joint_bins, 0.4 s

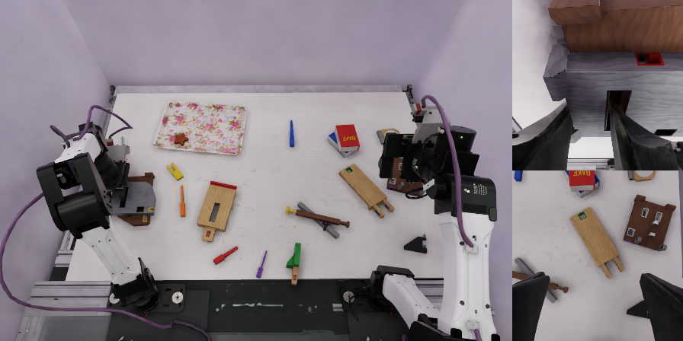R joints -7 54 73 -57 -6 -5, 244 -319 293, 80 0 -60, 0 -100 0, 86. L joints 22 108 73 -53 1 22, 286 437 33, 4 0 -100, 1 -100 0, 37. Camera -189 24 952, 53 -1 -85, 0 -100 0

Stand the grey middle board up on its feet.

128 128 128 128 128 128 254 128 128 127 128 128 128 93
